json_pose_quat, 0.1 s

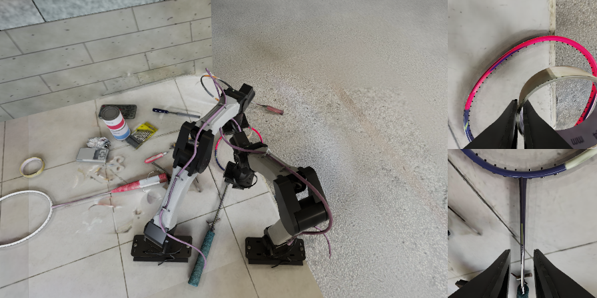R 218 -38 62, -2 32 -95, -28 -91 -30, 23. L 446 -46 66, 15 0 -99, 29 -96 4, 5. Camera -176 -6 970, 51 0 -86, 2 -100 2
{"right": {"position": [0.218, -0.038, 0.062], "rotation": [0.157, -0.977, 0.139, 0.034], "gripper": 0.023}, "left": {"position": [0.446, -0.046, 0.066], "rotation": [0.009, 0.986, 0.149, 0.072], "gripper": 0.005}}

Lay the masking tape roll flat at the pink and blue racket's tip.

{"right": {"gripper": 0.022}, "left": {"position": [0.440, -0.045, 0.051], "rotation": [-0.013, 0.987, 0.148, 0.064], "gripper": 0.000}}
